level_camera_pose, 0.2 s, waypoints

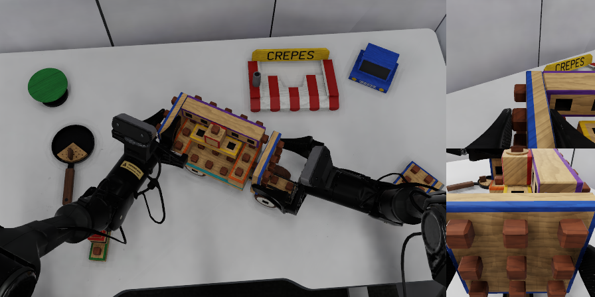R 88 817 324, -87 25 41, 43 1 90, 95. L -102 784 404, 41 25 88, 91 0 -43, 27. Camera 940, 0 92 40, 100 0 0
R522704331413525541543501590095 L474696351541525588591500457027

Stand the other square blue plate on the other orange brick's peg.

R522704331413526541543501590054 L475696351542525587590500457000
